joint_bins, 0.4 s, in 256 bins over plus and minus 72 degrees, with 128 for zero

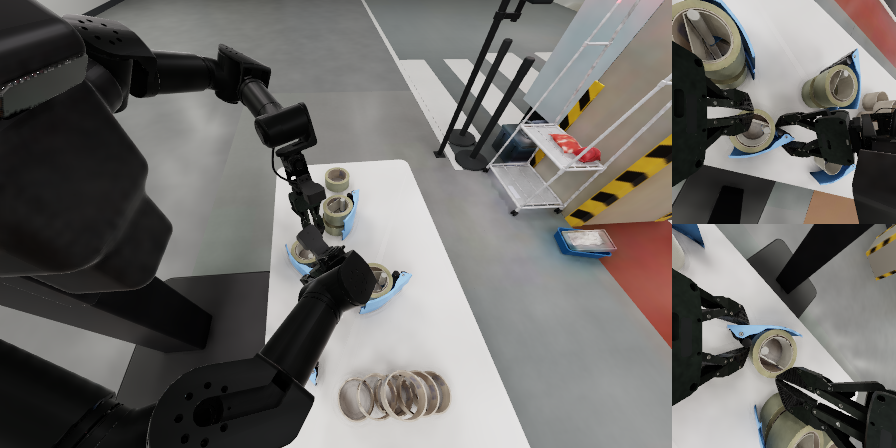R joints -66 -24 102 -78 -18 1 59, 356 30 27, -36 40 -85, 75 66 0, 41. L joints -53 57 -74 -123 62 63 -3, 376 128 76, 19 -37 -91, -90 -44 -1, 3. Camera 403 -301 717, 5 60 -80, 100 -7 0

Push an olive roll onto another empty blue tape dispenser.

127 127 128 127 128 129 128 0 123 132 133 124 136 134 128 91
